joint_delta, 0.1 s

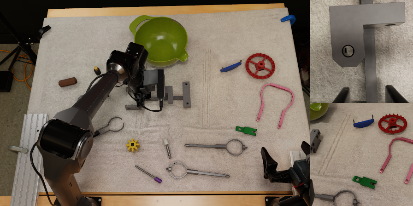R joints 22 0 -27 62 8 12, 136 -255 210, 85 19 -49, 16 -98 -11, 100. L joints -20 111 -78 57 14 67, 369 101 41, 1 -27 -96, -100 -1 -1, 31. Camera -33 17 968, 37 6 -93, 0 -100 -7

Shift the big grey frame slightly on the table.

L496511516477498488499
